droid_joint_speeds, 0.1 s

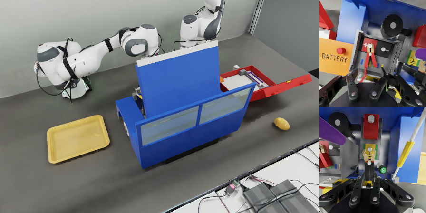R joints -21 79 102 -106 -80 81 84, 430 -93 250, 8 1 -100, 7 -100 0, 30. L joints 3 17 -50 -109 16 120 -70, 444 109 259, 4 1 -100, 28 -96 1, 76. Camera 1335 -459 1077, -64 29 -71, 41 91 0

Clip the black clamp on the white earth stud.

[-0.03, 0.04, -0.09, -0.11, -0.13, 0.10, 0.06, 1.00, 0.00, 0.00, 0.00, 0.00, 0.00, 0.00, 0.00, 0.11]
